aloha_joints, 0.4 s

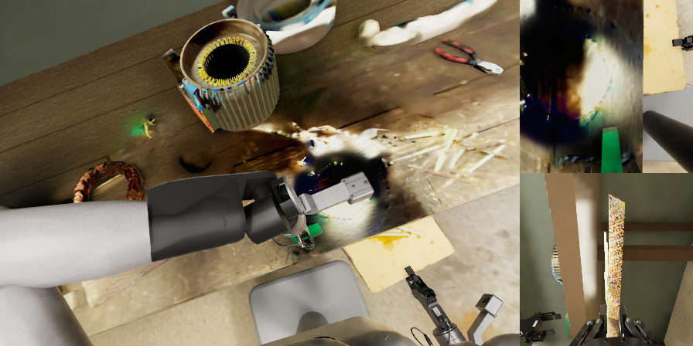R joints -64 25 -6 -84 108 -1 72, 117 -290 -94, 99 17 1, 1 1 -100, 13. L joints -118 10 115 -113 -121 52 9, 268 -65 70, 2 -17 -99, -100 -9 0, 50. Camera 150 -35 719, 40 4 -91, -26 -95 -16
[-2.052, 0.177, 2.000, -1.973, -2.114, 0.912, 0.164, 0.71, -1.117, 0.436, -0.107, -1.468, 1.887, -0.022, 1.254, 0.18]

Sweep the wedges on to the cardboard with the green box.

[-2.052, 0.177, 2.000, -1.973, -2.114, 0.912, 0.164, 0.73, -1.062, 0.205, -0.085, -1.346, 1.968, -0.088, 1.304, 0.00]
